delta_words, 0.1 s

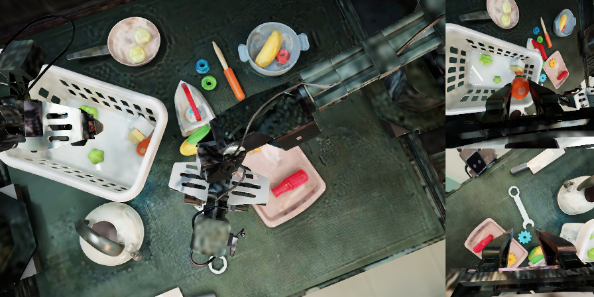R -12 585 13, -9 92 -37, -99 -3 17, 47. L -225 525 132, 34 89 29, 94 -34 -6, 33. Camera 701, 0 98 19, 100 0 0

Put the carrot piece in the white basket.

R left 6 down 22 near 21 tipaway 1 ccw 10 tipright 2 close 1 L left 21 down 5 away 8 tipnear 3 cw 1 tipleft 9 close 15
